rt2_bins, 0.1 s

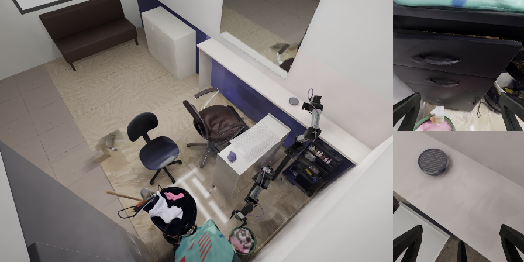R 158 -459 593, 37 -53 -76, -82 -57 -1, 89. L -152 730 295, -9 90 -42, 99 10 0, 89. Camera -263 1209 2139, 45 -35 -82, -61 -79 0

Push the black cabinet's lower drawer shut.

1 128 128 128 128 128 128 0 128 128 128 128 128 128 1
